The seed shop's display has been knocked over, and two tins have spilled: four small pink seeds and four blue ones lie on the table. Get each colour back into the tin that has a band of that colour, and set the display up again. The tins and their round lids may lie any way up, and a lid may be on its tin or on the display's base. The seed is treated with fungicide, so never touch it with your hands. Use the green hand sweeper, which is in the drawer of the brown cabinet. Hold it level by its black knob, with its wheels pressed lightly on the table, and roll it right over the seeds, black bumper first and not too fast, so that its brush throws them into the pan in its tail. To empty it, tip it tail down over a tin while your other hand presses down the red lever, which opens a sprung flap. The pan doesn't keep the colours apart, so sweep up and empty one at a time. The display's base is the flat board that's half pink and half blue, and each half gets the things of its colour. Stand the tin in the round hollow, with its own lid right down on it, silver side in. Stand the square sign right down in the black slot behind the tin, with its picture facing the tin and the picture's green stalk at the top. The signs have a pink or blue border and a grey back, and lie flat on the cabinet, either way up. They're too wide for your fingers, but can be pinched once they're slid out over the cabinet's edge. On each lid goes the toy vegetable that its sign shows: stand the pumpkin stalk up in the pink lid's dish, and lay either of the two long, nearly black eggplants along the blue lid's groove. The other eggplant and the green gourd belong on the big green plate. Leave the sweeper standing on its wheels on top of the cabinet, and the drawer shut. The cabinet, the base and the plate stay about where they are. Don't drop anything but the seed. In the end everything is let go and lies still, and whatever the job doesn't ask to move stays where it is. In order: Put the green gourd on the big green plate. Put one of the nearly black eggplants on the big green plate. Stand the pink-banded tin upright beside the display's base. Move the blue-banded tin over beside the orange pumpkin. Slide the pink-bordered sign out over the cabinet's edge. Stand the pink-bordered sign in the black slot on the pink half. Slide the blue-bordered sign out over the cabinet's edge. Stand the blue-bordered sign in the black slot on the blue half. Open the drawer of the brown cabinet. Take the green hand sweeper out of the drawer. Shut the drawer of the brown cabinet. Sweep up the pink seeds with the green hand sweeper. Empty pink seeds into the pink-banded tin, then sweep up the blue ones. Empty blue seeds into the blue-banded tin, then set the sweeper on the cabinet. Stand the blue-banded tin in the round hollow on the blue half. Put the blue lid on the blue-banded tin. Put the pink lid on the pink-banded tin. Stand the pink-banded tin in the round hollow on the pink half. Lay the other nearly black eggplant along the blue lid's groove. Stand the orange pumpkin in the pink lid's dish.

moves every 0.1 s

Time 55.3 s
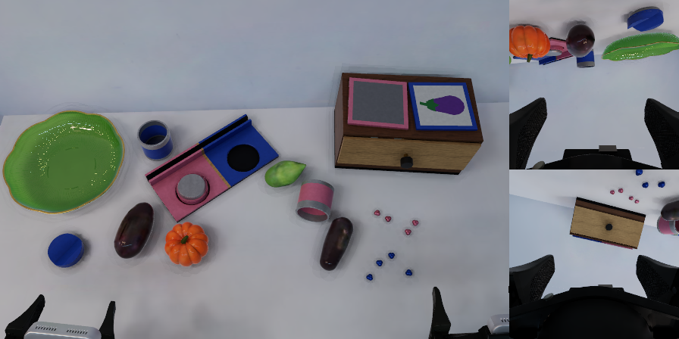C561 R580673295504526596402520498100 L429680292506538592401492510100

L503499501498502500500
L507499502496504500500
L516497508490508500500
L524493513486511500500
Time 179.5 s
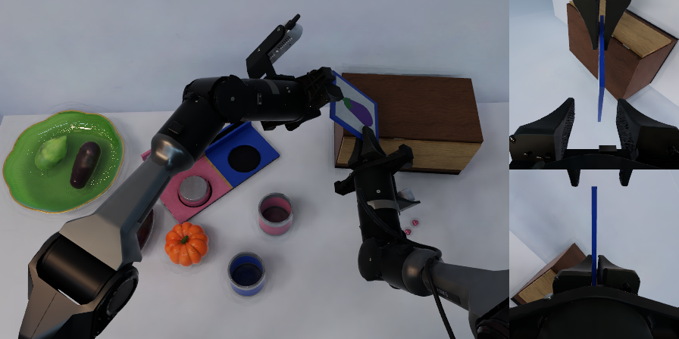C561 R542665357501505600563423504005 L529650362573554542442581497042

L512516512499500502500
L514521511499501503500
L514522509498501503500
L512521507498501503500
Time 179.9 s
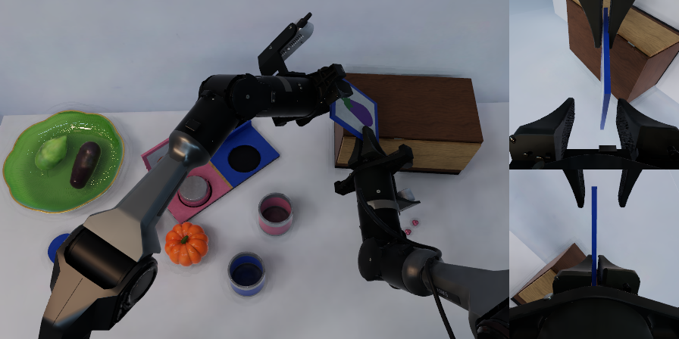C561 R542665357501505600563423504005 L533653366573554542442581497042

L510519505498501503500
L505515503
L502511501
L500510501
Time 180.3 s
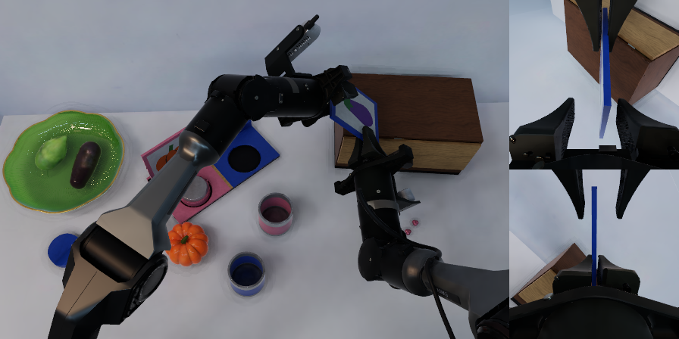C561 R542665357501505600563423504005 L535655367573554542441581497042

L500509500
L499510500499500502460
L499511500499500502460
L500510500499500502474
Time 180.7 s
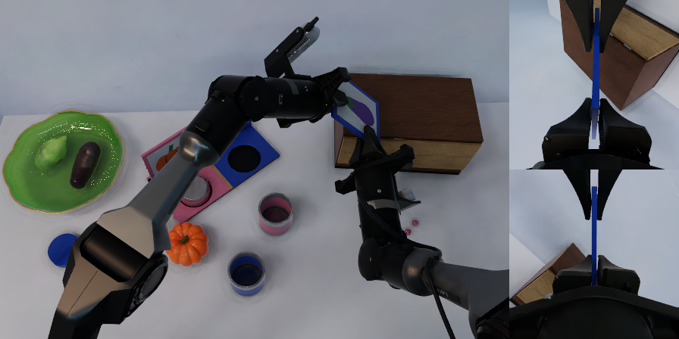C561 R543665357501505600564423503005 L535657367572556542440580497006

L501504500500501501494
L502501500
L501501500
hold
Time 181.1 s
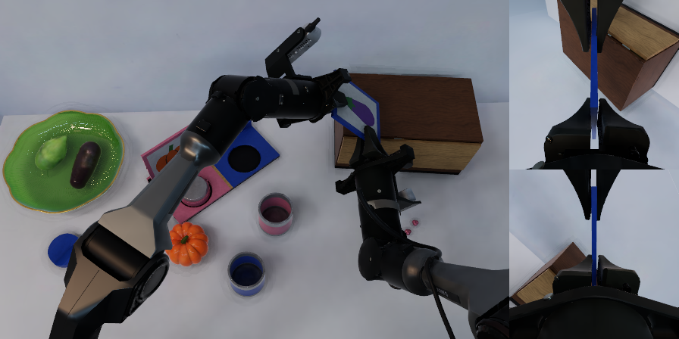C561 R543665357502505600564423503005 L535657367572556541439579497005

hold
hold
R498500499499499500523
R499500499500499500523
R499500499500499500516
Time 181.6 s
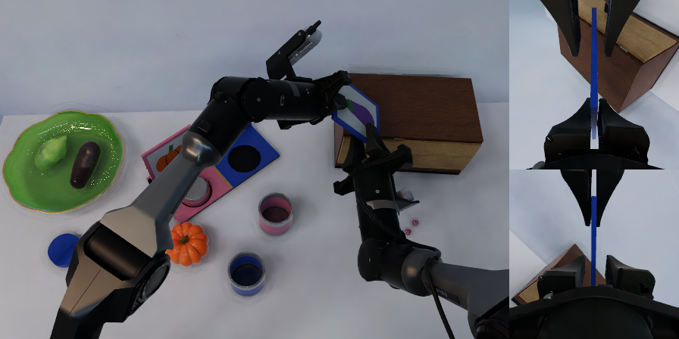C561 R542665357500505600563423504025 L535659367571557541439579496005

R503500500 L500496499
R504500500 L499494500
R503501500 L499495500
R503501499 L499495500
R502501493 L499495500
R502500487 L499496500
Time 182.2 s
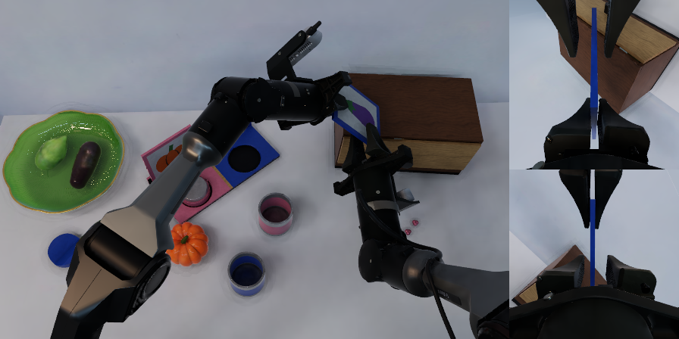C561 R542665356499505600564423504026 L535659367571557540439579496005

R502501477 L500496500
R501500469 L500497500
R502499473
R503498480
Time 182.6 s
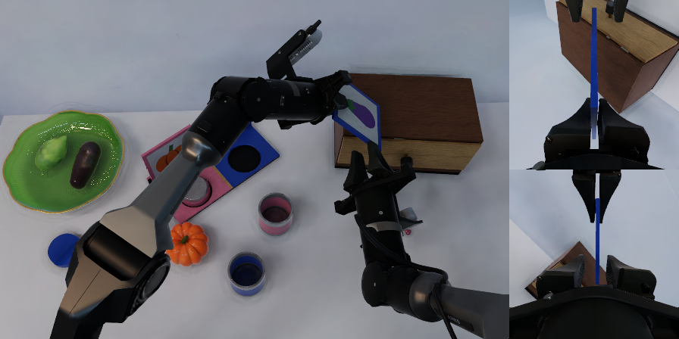C561 R541666348498506600564423506026 L535658367572557541439579497005

R503498490
R504498495
R503498498
R503498498
R503498498
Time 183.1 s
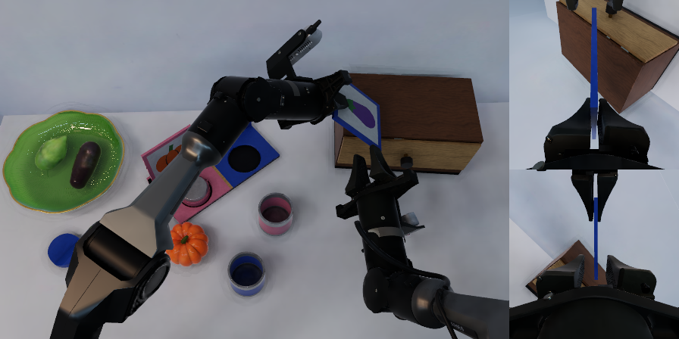C561 R542665346499506600564423505026 L535658367572557541439579497005

R503499499
R502499499
hold
hold
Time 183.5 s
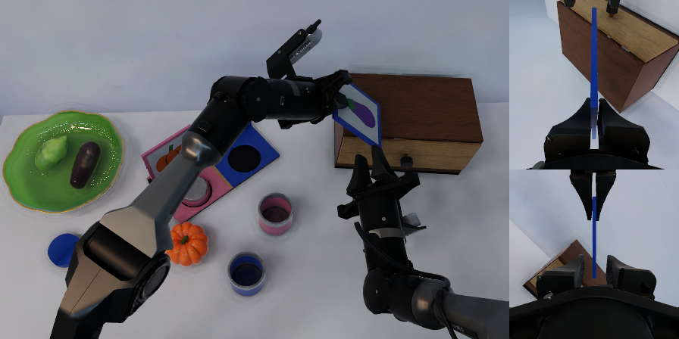C561 R542665346500505600564423504026 L535658367572557541439579497005

hold
hold
R503501498497499498500 L494498503502501501496
R507502495494497496500 L488496507503502501496
R514506486487493490500 L473494514509506506496
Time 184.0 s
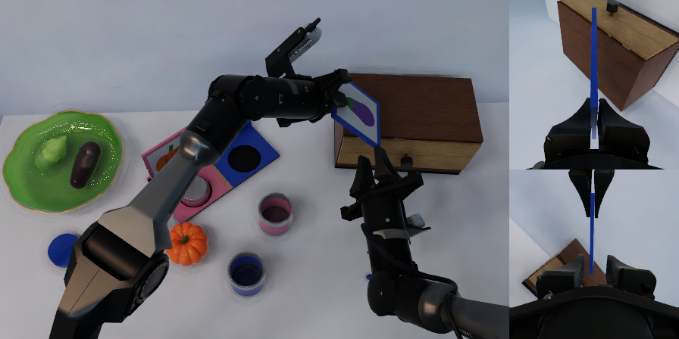C561 R544664344499507600561421506026 L534657368572556541438579500005

R521511478481489485500 L458493522514509510496
R527514468477486478500 L444501527520514517496
R530516461476484474500 L438508528523517522497
R532517454476483469500 L437520525524521526497
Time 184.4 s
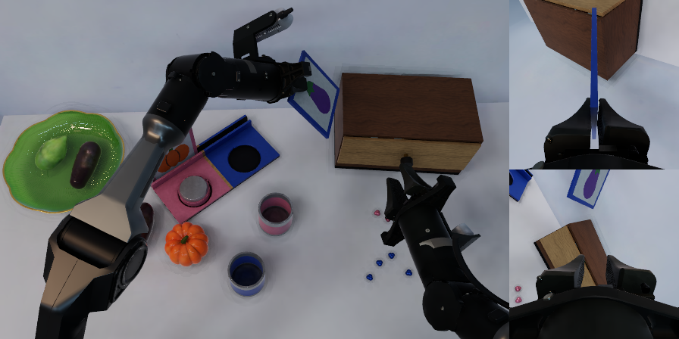C561 R555665334490529595540414530026 L516656376568560542427564525005

R533518450476483466500 L438531522522523529497
R535517446476484462500 L439540519520525531496
R537517443476485460500 L440545518518526532496
R539514442476487461500 L443552518515526531496
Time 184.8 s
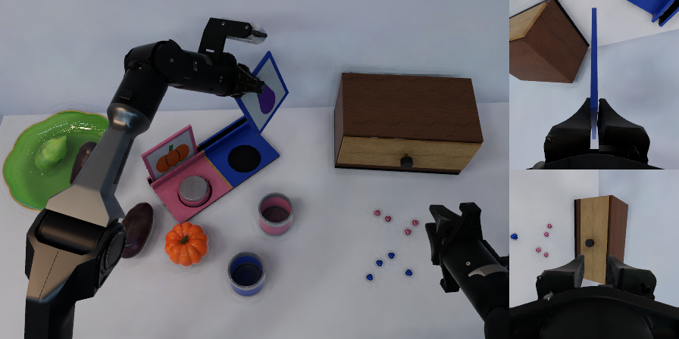C561 R569669316492554584497416554026 L495665383558571540424529558005

R540510442476489462500 L445555517512525530496
R535506449478491468500 L456549515509521524496
R531505454480494473500 L467544512507518519496
R523502467485496482500 L481534507504511511496
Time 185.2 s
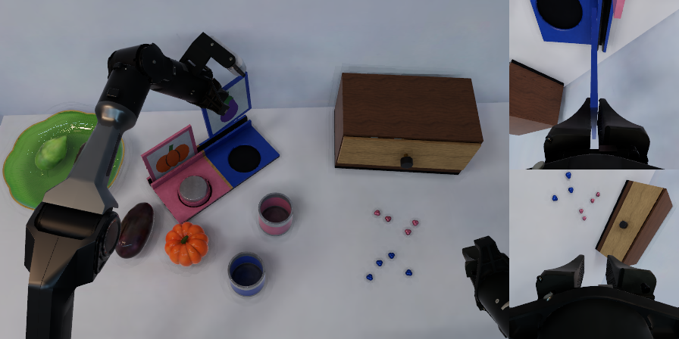C561 R580669301505570571464435567026 L481678387547580536435504576005

R518501476489498488500 L490527503501506506496
R511500487494500493500 L495519501500503503496
R505499493497500497500 L496514502
R503498496 L497512502
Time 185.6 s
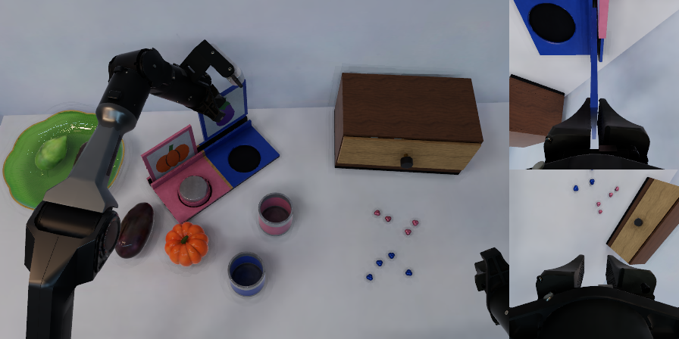C561 R583670297510573568458441569026 L480681387546581535439501579005

R502498497 L497511502
R502498498 L497511501
R502498498 L497511501
R501499499 L497510501
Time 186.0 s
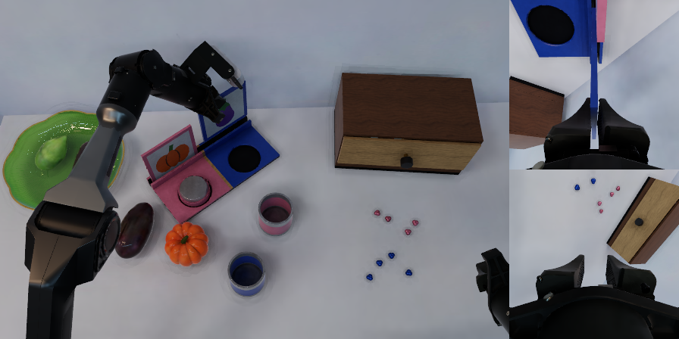C561 R584669296510573567458442570026 L479682387546582535439500579005

L498507501
L498503501
hold
hold
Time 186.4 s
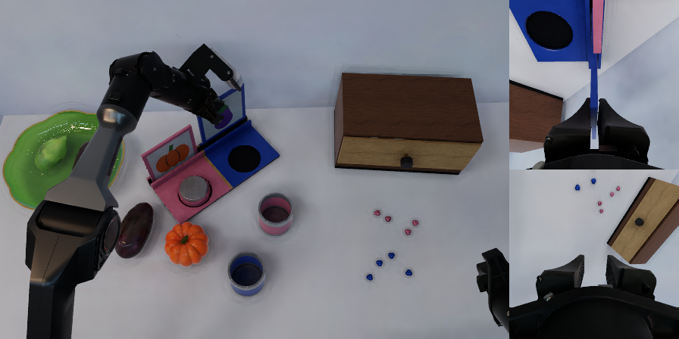C561 R584669296510574567458442570026 L479684387546582534439501579005

hold
hold
hold
hold
hold
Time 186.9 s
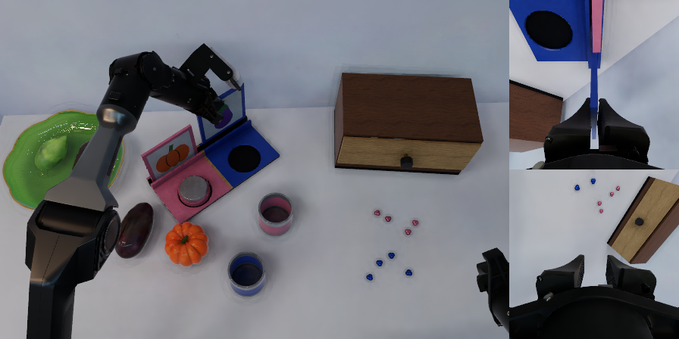C561 R584669296511574567459442570026 L479684388546582535439501579005

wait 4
L500502499499499499496
L500503498
L500506499
L500507500
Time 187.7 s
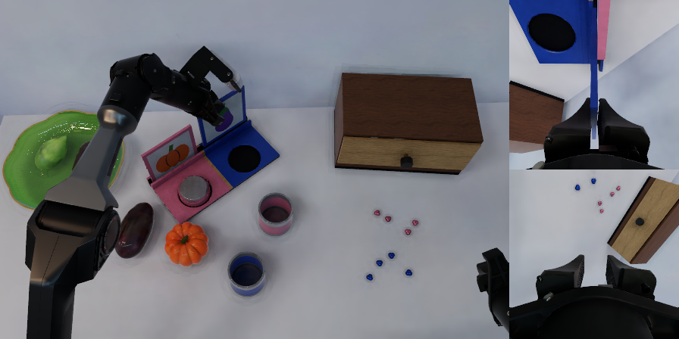C561 R584669296511574567459442570026 L479685387546582533438503579005

L500507501
L500509501
L500509501
L500511501
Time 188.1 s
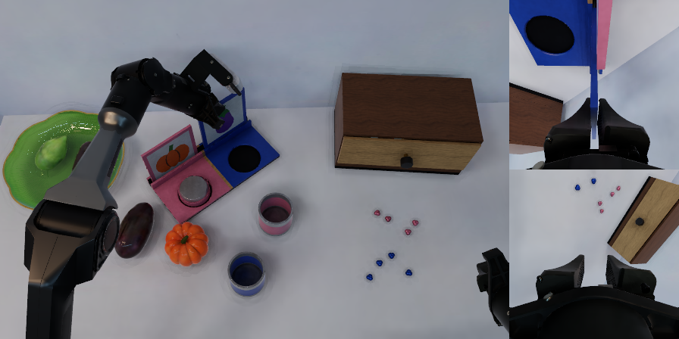C561 R584669296511574567459442570026 L479687387547582534438502578005

L500513501
L500516501
L500515500
L500511499
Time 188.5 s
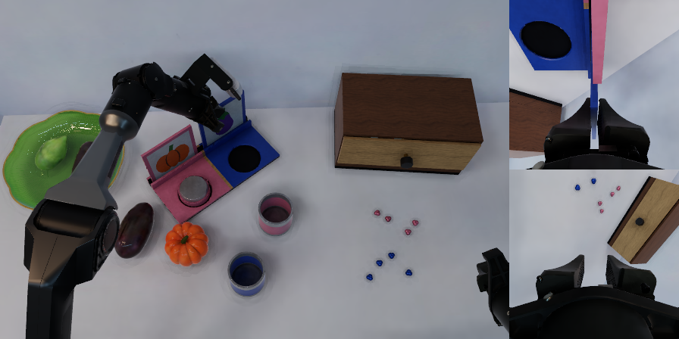C561 R584669296511574567459442570026 L478690388546582535438501579005

L501507499
L501505499
L501504499
L501504499
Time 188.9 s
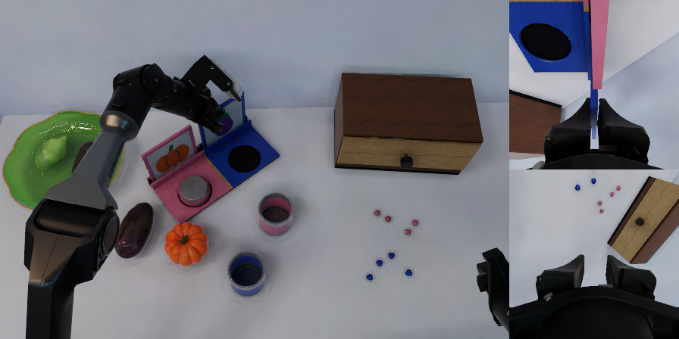C561 R584669296511574567459442570026 L478690387546582535438501579005

L501503499
L501502499
L501502499
hold
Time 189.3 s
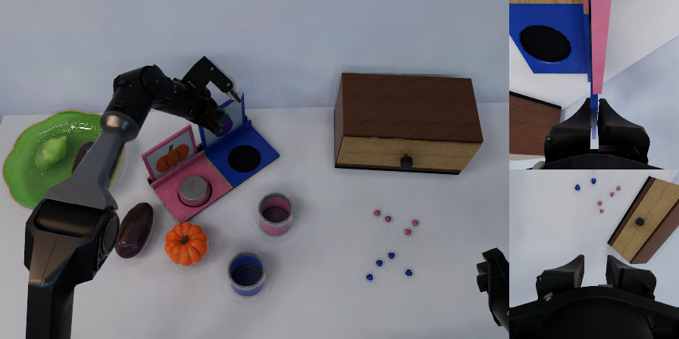C561 R584669296511574567459442570026 L478691387546582535438501579005

hold
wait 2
R498502507499496498500 L501500500500500500534
R496504513499493497500 L501500500500500500534
R491508533500483493505 L500500500500500500524
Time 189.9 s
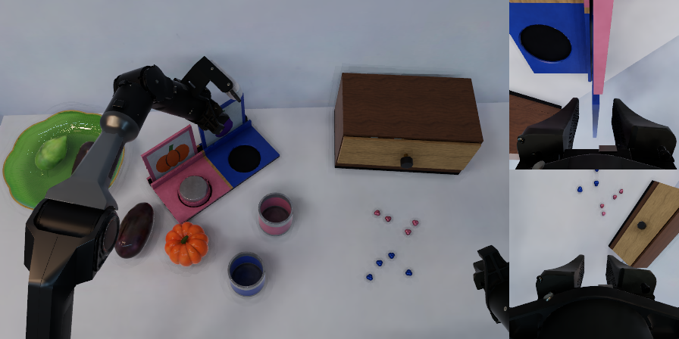C561 R584671298509576565454446570027 L478691387546582535438502578035

R487510550501474490505 L499500500500500500505
R482514566504468486511
R481516574507466483509
R482518578510468479513 L498495498
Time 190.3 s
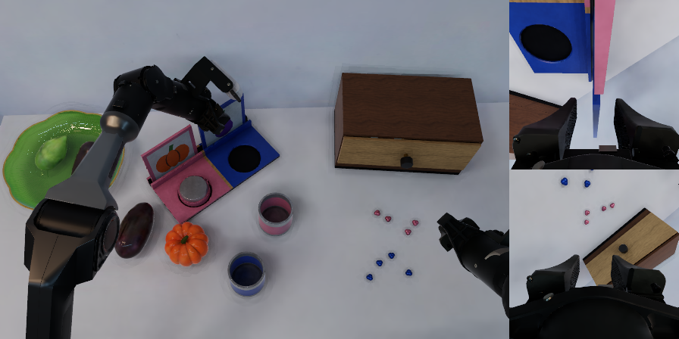C561 R578678319497575566425455549040 L479691387546582535438502578038

R484518579512471476509 L495489496
R487518575513475473507 L492480494
R489516571513478470500 L489472492
R492513557512483472500 L486469491501500501500
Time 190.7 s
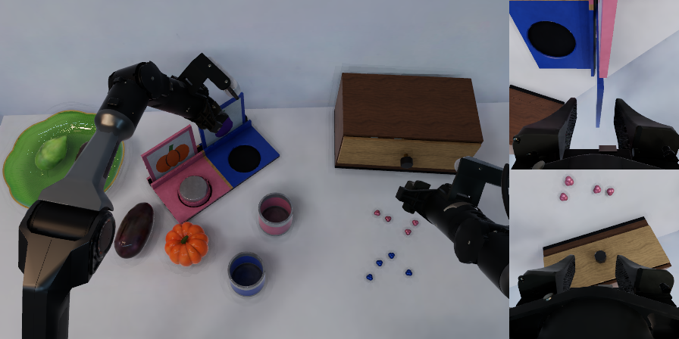C561 R572687343496569572404476518049 L478686385547581535438502579038

R496510545510488473500 L483469490
R500506529507494480500 L477471481501499505500
R503502519505497486500 L471473473502498508500
R502498510503499492500 L463477459502497510500
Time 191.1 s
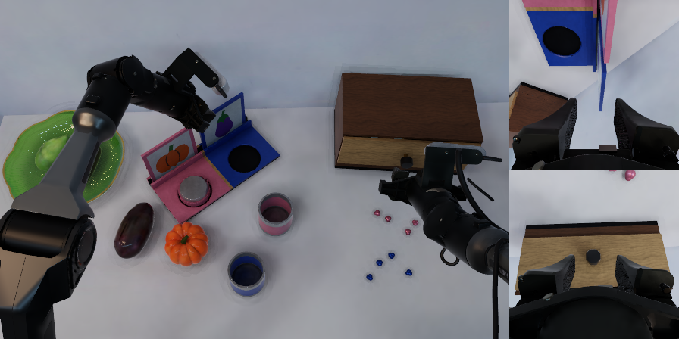C561 R571690353503564577400496507049 L472677378543583535438499578038

R502496505502500496500 L457479451502496512500
R502496503 L453484446502495512500
R502496502 L453488444502495511500
R501496502 L453492443502495510500
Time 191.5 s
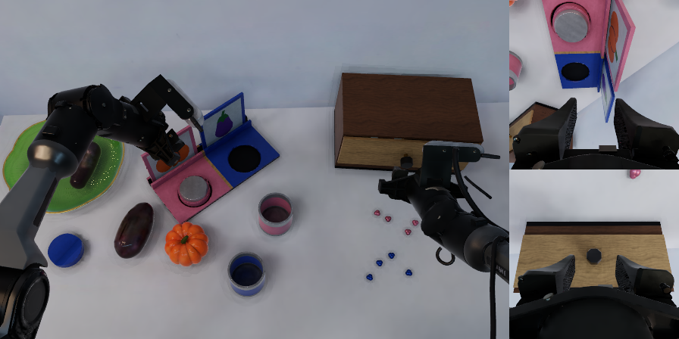C561 R571690353504564577400498507049 L459672357531588536435492575038

R501496502 L453495442502495510500
R501496501 L454496442503495510500
R501497501 L455497441504495510500
R500498500 L455498441506494510500
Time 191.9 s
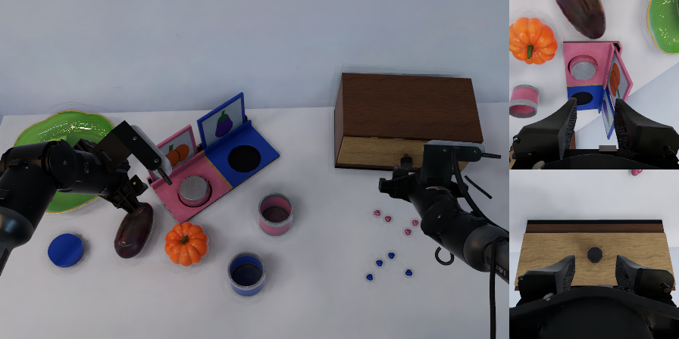C561 R571690354505563577400498508049 L445670336521590539432484572038

L455498441508494510500
L455499441510493510500
L455500441511493511500
L458501445512492512500
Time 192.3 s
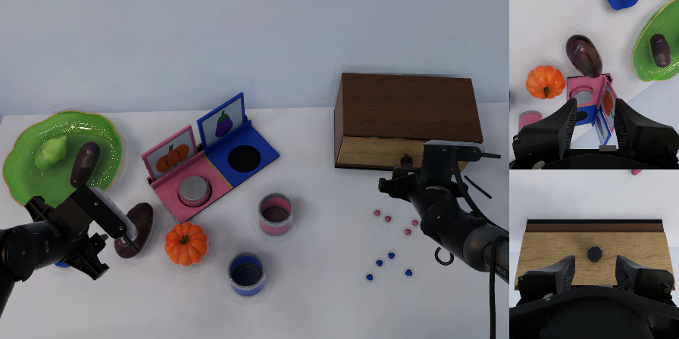C561 R571689354505563578400498508049 L432670314508587549430470564038

L460501448512492513500
L466501457511493512500
L470501464510493510500
L479501475508494507500
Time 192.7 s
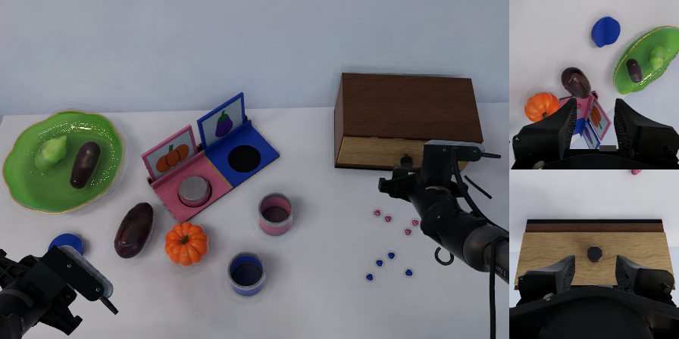C561 R571689354505563578400498508049 L422670299494580560429454554038

L485501483505496506500
L491500492503498504500
L494501496501498503500
L495500499
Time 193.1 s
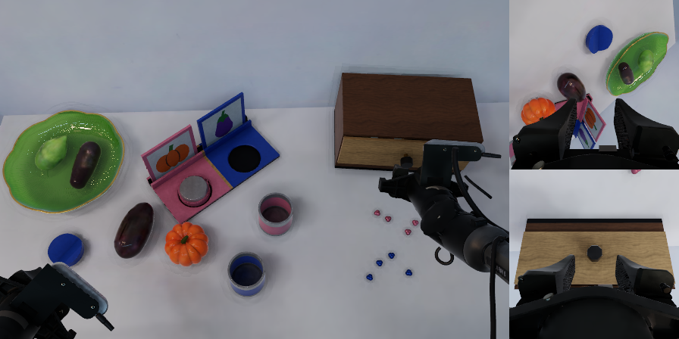C561 R571689354505563578400498507049 L420670296490577562430450551038

L496500500
L497500500
L498499500
L498500500
